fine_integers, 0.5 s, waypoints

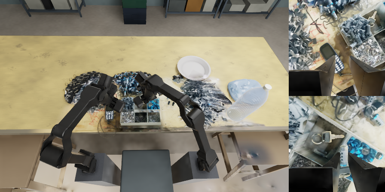R 366 -10 75, 15 6 -99, 52 -85 3, 10. L 309 197 164, 38 -13 -92, -48 -87 -8, 22. Camera -121 38 908, 53 -3 -85, -2 -100 2
36648,-979,7549,-29989,-8464,-2535,1011,30870,19692,16423,29474,-7799,6355,2222

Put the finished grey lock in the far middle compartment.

37930,3398,7349,-30093,-7706,-3063,496,30882,19750,16421,29490,-7771,6314,2276
